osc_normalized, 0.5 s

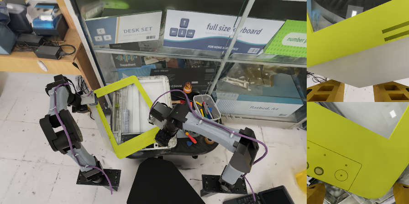R 180 -13 167, 8 13 -99, 84 -54 0, 73. L 332 408 141, 25 -30 -92, -96 -22 -19, 28. Camera -154 29 995, 53 3 -85, 5 -100 0

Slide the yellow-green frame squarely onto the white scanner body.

[-0.088, -0.058, 0.004, -0.061, 0.050, -0.222, -0.55, 0.260, -0.245, -0.001, -0.002, -0.002, -0.226, 0.44]
